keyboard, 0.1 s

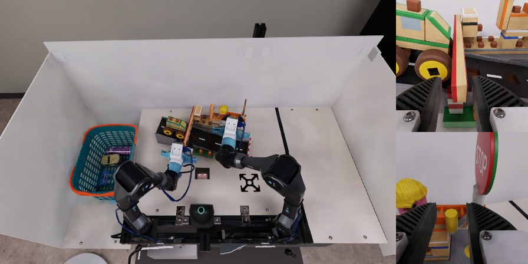R 151 832 631, 25 17 95, 97 -2 -25, 35. L -83 918 552, 22 27 94, 97 1 -23, 34. Camera 1006, -2 83 56, 100 2 0

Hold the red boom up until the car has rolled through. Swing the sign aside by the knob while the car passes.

R> x1
